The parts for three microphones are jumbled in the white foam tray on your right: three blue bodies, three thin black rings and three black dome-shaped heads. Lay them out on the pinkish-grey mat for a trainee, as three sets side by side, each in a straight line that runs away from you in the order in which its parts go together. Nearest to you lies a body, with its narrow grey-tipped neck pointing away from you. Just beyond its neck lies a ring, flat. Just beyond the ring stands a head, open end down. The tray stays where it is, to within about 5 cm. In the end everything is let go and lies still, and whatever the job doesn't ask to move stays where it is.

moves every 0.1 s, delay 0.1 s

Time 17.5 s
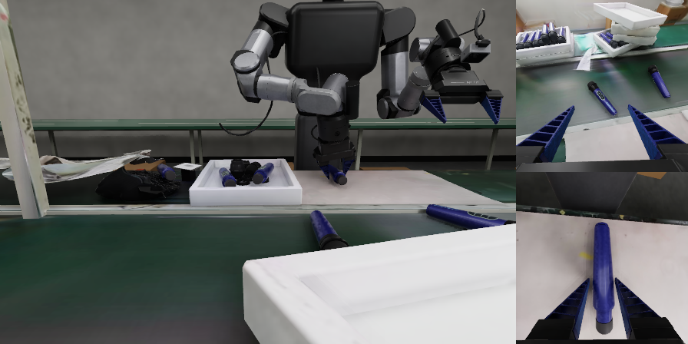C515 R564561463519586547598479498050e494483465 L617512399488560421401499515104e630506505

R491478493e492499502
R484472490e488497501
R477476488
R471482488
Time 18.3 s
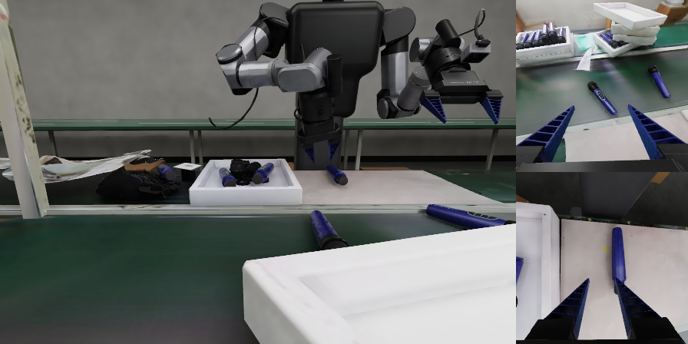C515 R548547456519586547598478500051e482477465 L617512399488560421401499515104e630506505

R467493488500497500500
R465495488499497501500
R466496488499498501500e482481498
R466496488500498500500e483479498
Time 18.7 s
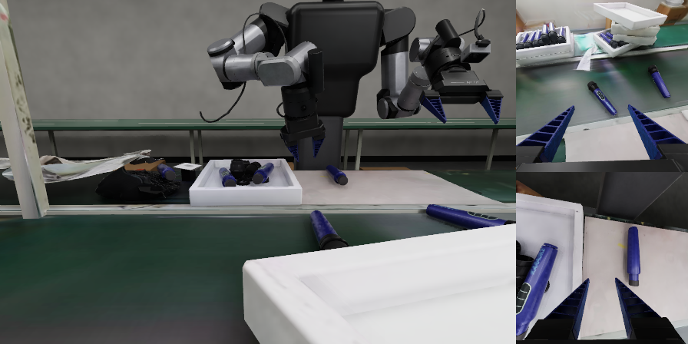C515 R535544451517586548597478506051e475473465 L617512399488560421401499515104e630506505

R464497488500497501500
R466498489500498501500
R466498489500498500500
R464497488500497500500
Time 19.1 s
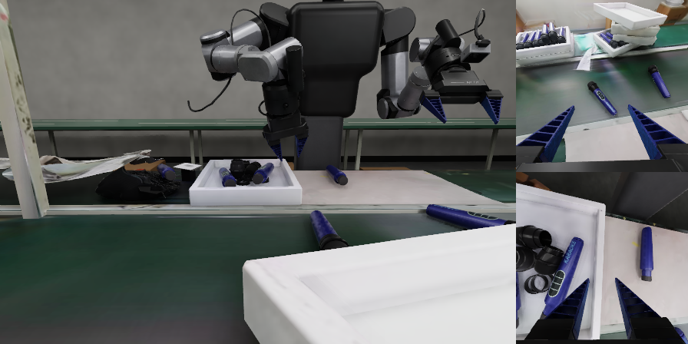C515 R522543447515586548597478510051e470466465 L617512399488560421401499515104e630506505

R466498489e491484499
R466498489500498500500e492483498
R463500489500497501500
R465499490501498501500
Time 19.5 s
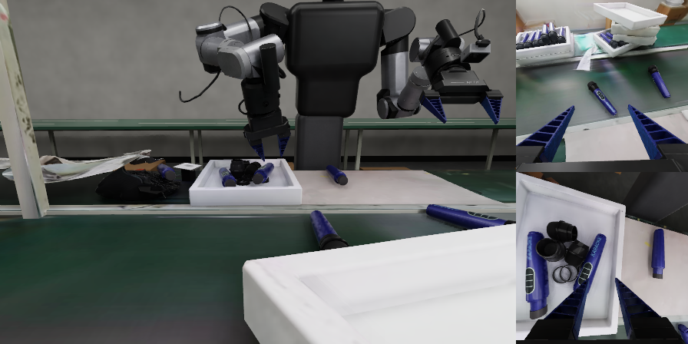C515 R508542442513586549596477515051e466461465 L617512399488560421401499515104e630506505

R465500490501498500500
R463500490500498500500
R465500491500498501500
R465501491500498501500e502490494
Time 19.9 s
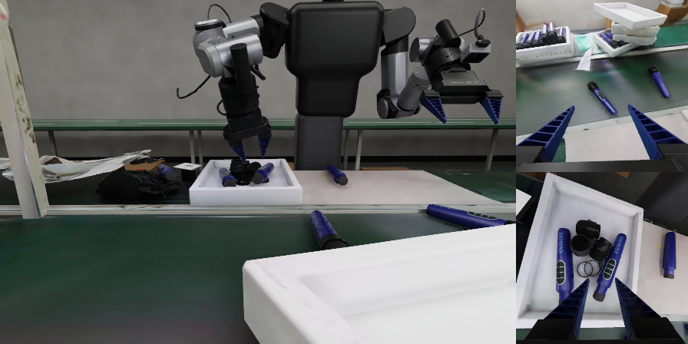C515 R495542438512586549595476520051e466459464 L617512399488560421401499515104e630506505

R468502491501498500500e504490492
R470501492
R479501494500499501500
R488501498
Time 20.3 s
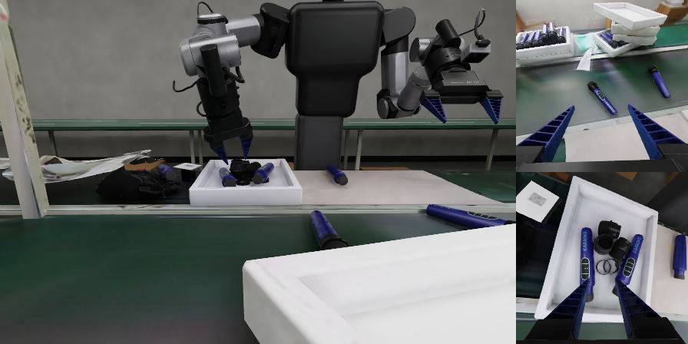C515 R483542434510586550594475523051e467456462 L617512399488560421401499515104e630506505

R490503499
R489504499
R488504499
R490503499
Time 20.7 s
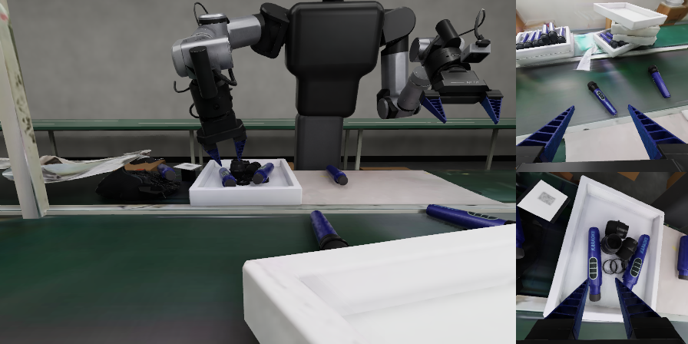C515 R479543433510586550594476524051e469457461 L617512399488560421401499515104e630506505

R492503500
R493502500e505496495
R493502500501499500500e505495494
R490502499
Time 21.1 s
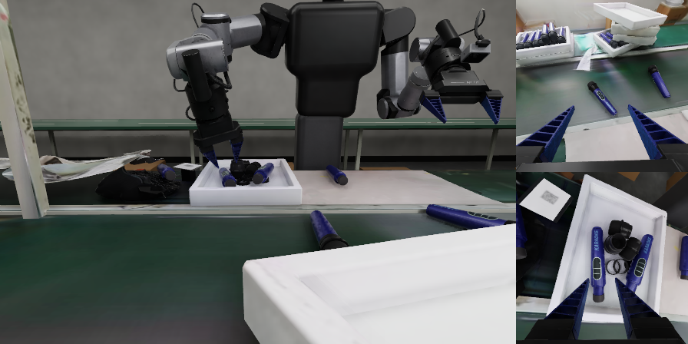C515 R477544433510586550594475524051e470457460 L617512399488560421401499515104e630506505

R493503499
R497501499
hold
hold
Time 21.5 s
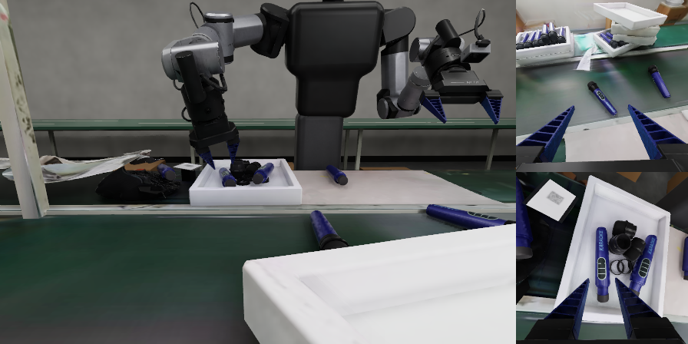C515 R475545432510586550594475524051e472457459 L617512399488560421401499515104e630506505

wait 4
R500510507500500501494
R501519512500500501494
R500520515
R500516511
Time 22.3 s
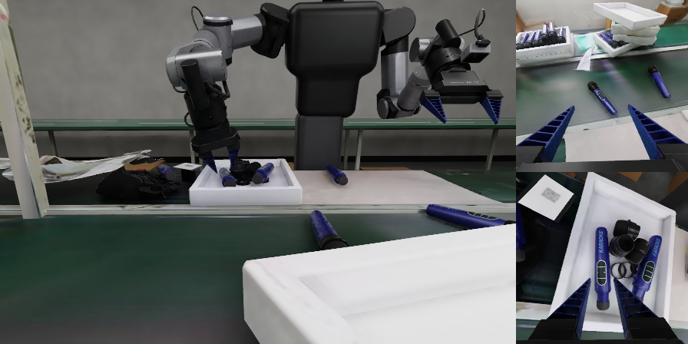C515 R476549435509586550594476524045e471458460 L617512399488560421401499515104e630506505

R500513509
R500511507
R499508506
R499507505
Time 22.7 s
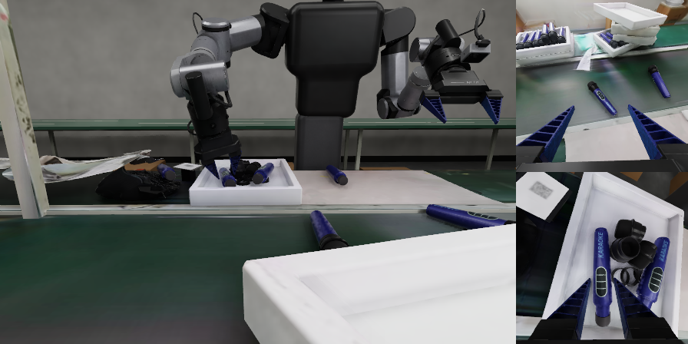C515 R476554438509586551594476524045e469460462 L617512399488560421401499515104e630506505

R499506504
R499506504
R499506504
R499506504
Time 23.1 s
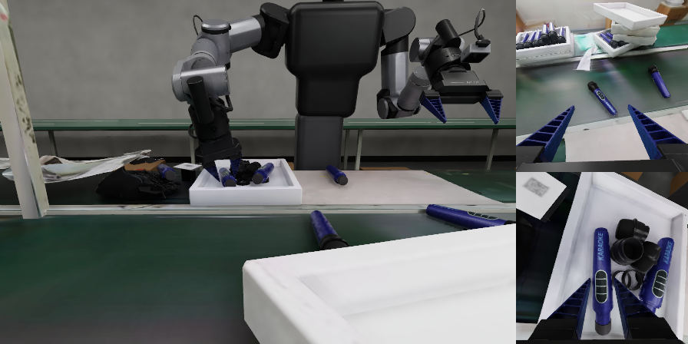C515 R476556439509586551594476524045e469461463 L617512399488560421401499515104e630506505

R499505503
R500503502
hold
hold
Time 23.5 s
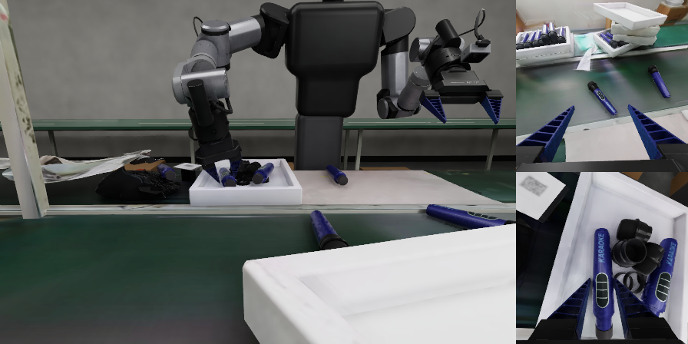C515 R476557440509586551594476524045e469462463 L617512399488560421401499515104e630506505

hold
R500501501500500500460
R500501501500500500460
R499500500500500500467
R499500500500500500467
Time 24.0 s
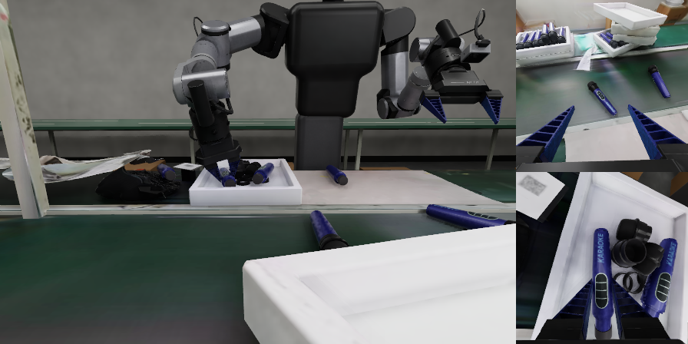C515 R476558440509586551594476524034e469461463 L617512399488560421401499515104e630506505

R499500500500500500467
R499494497
R499488494
R500476489
R500468485
R509458483
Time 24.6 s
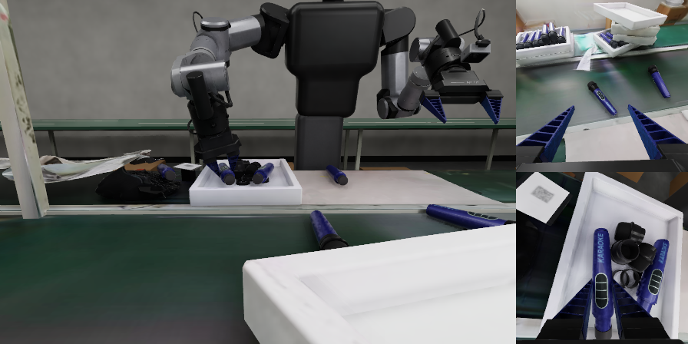C515 R476551438508586551594476525034e468459462 L617512399488560421401499515104e630506505

R517453485
R527465494499502499490
R533481504499503499490
R533488509500502500490
